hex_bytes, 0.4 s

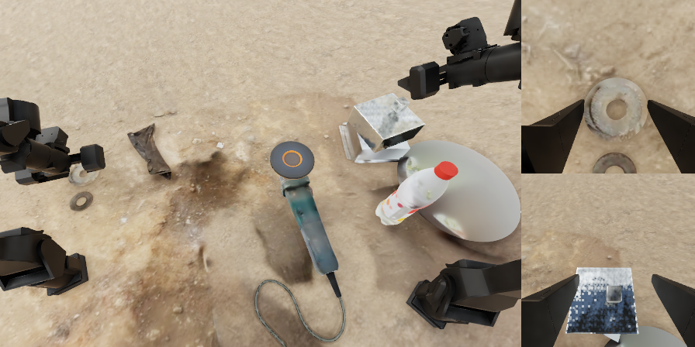R 358 344 454, -29 68 67, 92 1 39, 86. L -489 543 327, -8 94 32, 96 0 26, 73. Camera 559, 0 86 51, 100 0 0

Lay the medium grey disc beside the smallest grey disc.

80080080080080080001080580380480980C80137B
